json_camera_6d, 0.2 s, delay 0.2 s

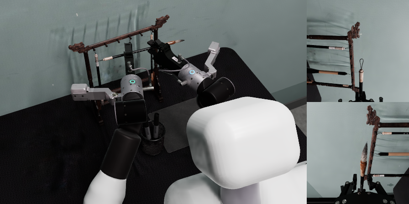R -2 -164 1179, -67 -57 48, 0 64 77, 24. L -72 -143 1161, -9 -65 75, -6 -75 -66, 7. Camera 1179, -1 -64 -76
{"right": {"position": [-0.002, -0.164, 1.179], "rotation": [0.742, -0.516, 0.428, 0.004, 0.642, 0.766], "gripper": 0.024}, "left": {"position": [-0.072, -0.143, 1.161], "rotation": [-0.994, 0.105, -0.032, -0.058, -0.748, -0.661], "gripper": 0.007}}

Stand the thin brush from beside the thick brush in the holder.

{"right": {"position": [-0.003, -0.164, 1.179], "rotation": [0.742, -0.514, 0.429, 0.003, 0.643, 0.766], "gripper": 0.000}, "left": {"position": [-0.073, -0.143, 1.161], "rotation": [-0.995, 0.100, -0.028, -0.057, -0.749, -0.660], "gripper": 0.030}}
